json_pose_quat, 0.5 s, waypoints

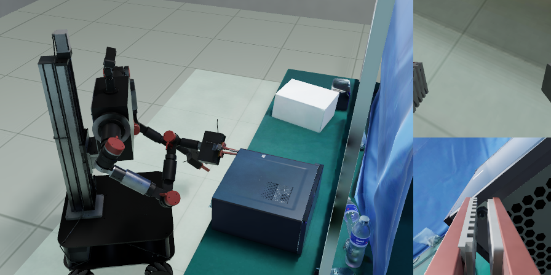R 584 -310 155, 88 -48 5, -34 -69 -64, 6. L 542 382 -455, 72 -2 -69, -1 -100 1, 70. Base. Camera 260 -1901 1342, 10 82 -56, 99 -12 0
{"right": {"position": [0.584, -0.310, 0.155], "rotation": [0.074, -0.570, 0.388, -0.720], "gripper": 0.006}, "left": {"position": [0.542, 0.382, -0.455], "rotation": [0.009, 0.919, -0.002, 0.394], "gripper": 0.070}, "base": [0.000, 0.000, 0.000]}

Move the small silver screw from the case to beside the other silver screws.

{"right": {"rotation": [-0.287, -0.688, 0.061, -0.664], "gripper": 0.002}, "base": [0.000, 0.000, -0.002]}
